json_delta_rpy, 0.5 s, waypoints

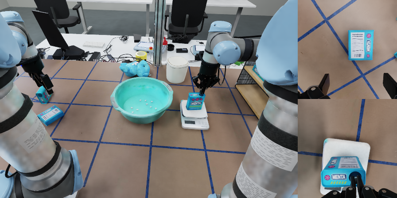R 549 -243 149, 0 0 -100, 15 -99 0, 8. L 450 493 184, 0 0 -100, 54 84 0, 87. Camera -111 -18 674, 74 5 -67, 7 -100 1

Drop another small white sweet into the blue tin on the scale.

{"right": {"position": {"x": 0.0, "y": -0.7, "z": -2.1}, "grip": 0.24}, "left": {"position": {"x": -0.1, "y": 0.1, "z": -1.1}, "rotation": {"roll": 0.2, "pitch": 0.0, "yaw": -0.2}, "grip": 1.00}}
